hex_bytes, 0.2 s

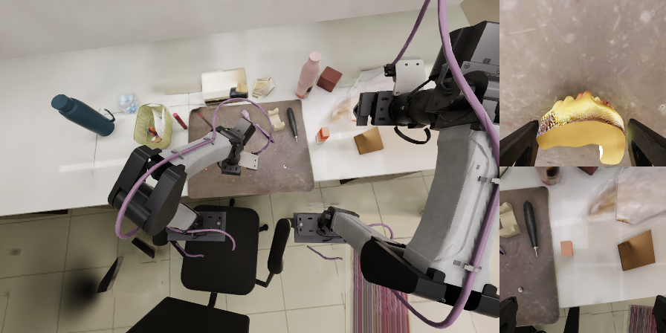R 287 424 245, 2 88 48, 100 -2 -2, 90. L -92 715 197, -6 100 3, -11 3 -99, 60. Camera 748, -4 97 25, 100 4 0

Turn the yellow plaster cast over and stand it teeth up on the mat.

78C7178B691B8A87190E58057F97027DD82B80163A
